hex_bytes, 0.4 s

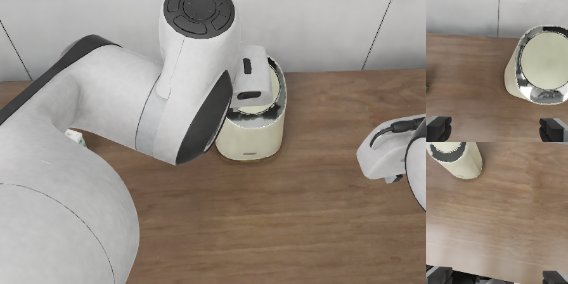R 262 530 267, 0 100 1, 98 0 20, 78. L -18 616 411, -2 97 25, 100 0 8, 77. Camera 838, 0 87 49, 100 0 0

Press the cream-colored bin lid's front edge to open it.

8008008008008008000008E390E8CA7FE8397FB000
